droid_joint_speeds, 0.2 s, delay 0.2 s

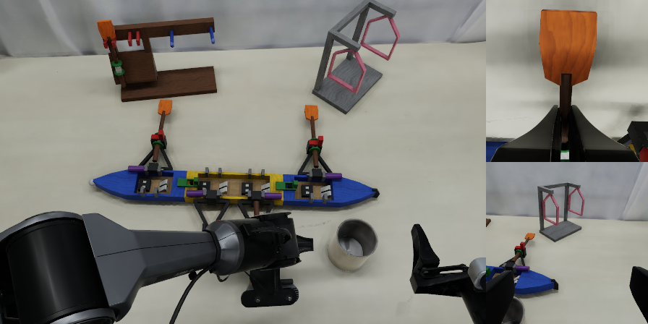R joints 4 1 -1 -6 18 2, 181 -299 205, 97 1 -23, 3 -100 8, 100. L joints -63 119 -73 24 46 98, 222 -35 42, 31 2 -95, 1 100 3, 7. Camera -12 7 713, 52 -2 -85, -2 -100 2

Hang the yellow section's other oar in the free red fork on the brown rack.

[0.00, 0.00, 0.00, 0.00, 0.00, 0.00, 0.00, 0.20, -0.25, 0.06, -0.22, -0.05, -0.06, 1.00]
